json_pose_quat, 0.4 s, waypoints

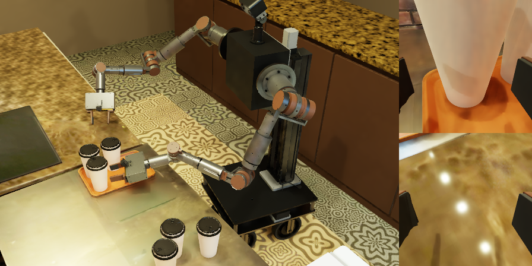R 807 -233 94, 23 66 -71, 95 -32 1, 72. L 837 171 77, 96 -20 -19, -20 -98 0, 71. Base. Camera 1060 1735 1338, -31 -77 -56, -93 37 0
{"right": {"position": [0.807, -0.233, 0.094], "rotation": [0.219, -0.750, -0.541, -0.310], "gripper": 0.072}, "left": {"position": [0.837, 0.171, 0.077], "rotation": [0.067, 0.767, -0.078, 0.634], "gripper": 0.071}, "base": [0.000, 0.000, 0.000]}

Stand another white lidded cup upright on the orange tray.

{"left": {"position": [0.817, 0.175, 0.104], "gripper": 0.072}}
